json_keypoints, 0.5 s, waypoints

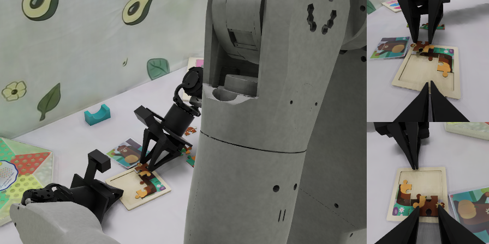R 407 106 32, 0 73 -68, 99 -7 -8, 28. L 382 206 17, 12 -89 -45, -99 -13 -1, 3. Camera -329 611 823, 61 -51 -61, -64 -77 0
{"right": {"points": [406.7, 18.7, 113.9, 382.6, 108.0, 33.7, 430.6, 104.6, 30.0]}, "left": {"points": [368.1, 312.6, 71.3, 370.7, 204.9, 17.2, 393.9, 207.8, 17.5]}}

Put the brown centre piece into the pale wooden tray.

{"right": {"points": [399.2, 36.9, 109.4, 377.3, 126.8, 30.0, 421.4, 123.6, 26.6]}, "left": {"points": [368.1, 312.6, 71.3, 370.5, 204.8, 17.2, 394.0, 207.8, 17.5]}}
